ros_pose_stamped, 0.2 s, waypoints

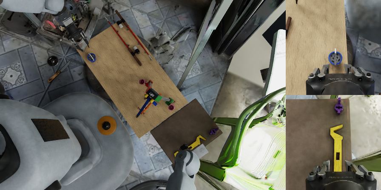R 458 -341 204, 25 1 -97, 0 -100 -1, 38. L 325 418 242, 2 -50 -87, -100 -2 -1, 39. Camera 279 -181 1424, 13 17 -98, 81 -58 0
right_pose: {position: {x: 0.4580, y: -0.3409, z: 0.2037}, orientation: {x: -0.992, y: 0.001, z: -0.126, w: 0.005}}
right_gripper: {position: 0.0384}
left_pose: {position: {x: 0.3254, y: 0.4182, z: 0.2417}, orientation: {x: 0.690, y: -0.677, z: 0.186, w: 0.178}}
left_gripper: {position: 0.0392}

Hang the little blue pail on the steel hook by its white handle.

right_pose: {position: {x: 0.4658, y: -0.3440, z: 0.2048}, orientation: {x: -0.992, y: 0.007, z: -0.128, w: 0.000}}
right_gripper: {position: 0.0403}
left_gripper: {position: 0.0404}
